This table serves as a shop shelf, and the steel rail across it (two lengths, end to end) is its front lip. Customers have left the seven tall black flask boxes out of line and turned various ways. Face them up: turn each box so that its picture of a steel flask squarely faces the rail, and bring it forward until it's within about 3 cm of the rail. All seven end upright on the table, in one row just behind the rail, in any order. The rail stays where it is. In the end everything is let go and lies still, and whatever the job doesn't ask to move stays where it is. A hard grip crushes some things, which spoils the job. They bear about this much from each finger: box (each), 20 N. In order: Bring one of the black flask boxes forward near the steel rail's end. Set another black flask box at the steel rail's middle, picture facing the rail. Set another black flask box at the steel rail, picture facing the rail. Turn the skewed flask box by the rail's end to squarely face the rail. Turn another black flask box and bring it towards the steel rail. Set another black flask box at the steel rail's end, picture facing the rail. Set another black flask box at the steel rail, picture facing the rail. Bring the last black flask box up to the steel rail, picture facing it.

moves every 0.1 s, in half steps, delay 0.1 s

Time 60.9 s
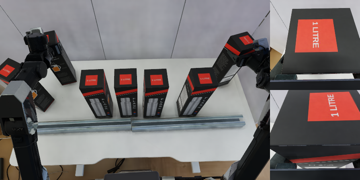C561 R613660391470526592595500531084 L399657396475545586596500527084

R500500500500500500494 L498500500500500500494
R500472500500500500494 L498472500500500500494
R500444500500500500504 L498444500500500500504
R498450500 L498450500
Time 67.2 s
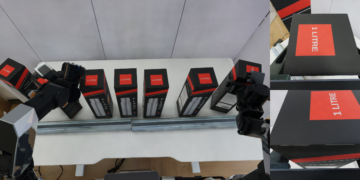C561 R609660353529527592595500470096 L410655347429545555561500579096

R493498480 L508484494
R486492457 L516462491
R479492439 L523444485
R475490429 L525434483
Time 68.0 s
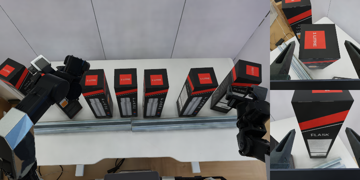C561 R604657337530527592595499469096 L416641342431546556563501577096

R497498488492500504500 L499478484500534496500
R496488492494500504500 L491478480502534496500
R496488494494500502500 L487492477502532498500
R496488494494500502500 L483498477502532498500
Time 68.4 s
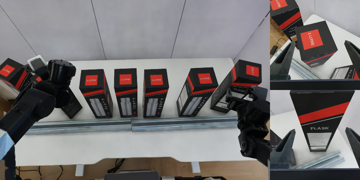C561 R603658334529534589595499469096 L418638341449548571582501558096

R498490496492500504500 L481506475500532500500
R498488498492500504500 L479506475502532500500
R500488498494500504500 L479510477504532500500
R500488498494500504500 L475514477506530500500
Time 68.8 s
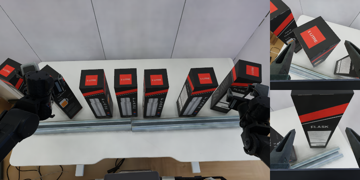C561 R603657333528541587595499469096 L417639338470548582594501534096

R500488500494500502500 L473518477506530500500
R500486500494500502500 L473520477504530500500
R500486500492500504500 L471522479506530500500
R500486502492500504500 L469522482506530500500
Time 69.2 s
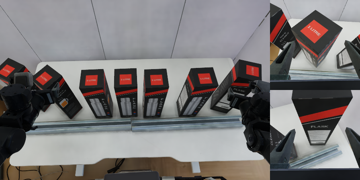C561 R603656333528546584595499469096 L414642334493545589600501508096

R502486502494500504500 L467526484506530500500
R502488502494500504500 L469526486506528498500
R502490502492500504500 L467530486506528498500
R502490504492500504500 L466530490508528498500
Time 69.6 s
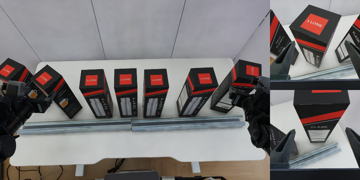C561 R603653333527551582595499470096 L411646331517539590598501481096

R502490504492500504500 L464534496506528496500
R502490504492500504500 L466534498504528496500
R502492504492500504500 L466532500504526494500
R502494502494500502500 L468526502504522494500
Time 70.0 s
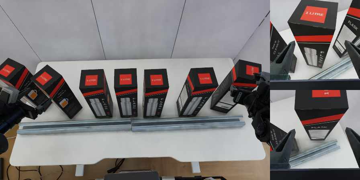C561 R603651334525557578595499470096 L407652330540533585590501457096

R502496502494500502500 L472520505504516496500
R500496502 L478514505504512496500
R500496502496500502500 L482512505502510496500
R500498502 L482512505502510498500
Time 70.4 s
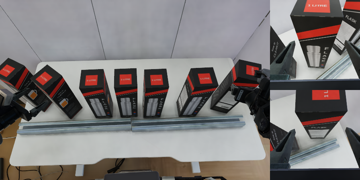C561 R603650334525560576595499470096 L404655331552529580584501445096

R500498502496500502500 L482510505502512498500
R500500502 L482510505500510496500
R502498502 L486508505500506496500
L492504504
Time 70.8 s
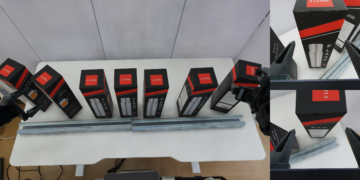C561 R603650334524561575595499470096 L401657331559527576579501438096

L494502502
L496500500
hold
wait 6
R504504508498500502500 L512504507
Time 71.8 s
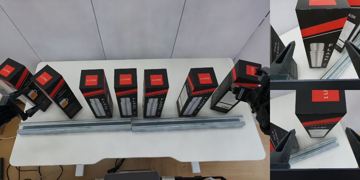C561 R603650334524561575595499470096 L400657332560526576579500438096

R507506516 L521506513498500502500
R514514539 L539510530
R518516551 L544506542
R518518551 L542508540
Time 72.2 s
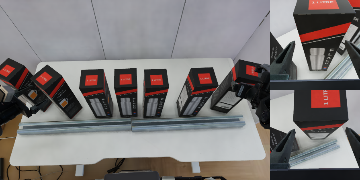C561 R605651339524563574595500470096 L404658336559527576579501439096

R511510529 L527506521
R507504522 L521506519
R507502524 L519504521
R509504526 L521504521502500500500
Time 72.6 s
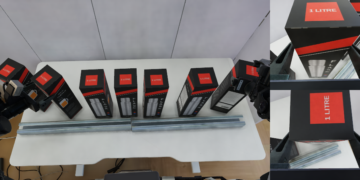C561 R607654345524563574595500469096 L409659341559527576579501438096

R507506522 L517502519
R507502518 L515504515
R505500516 L513504513
R505502514 L513502513
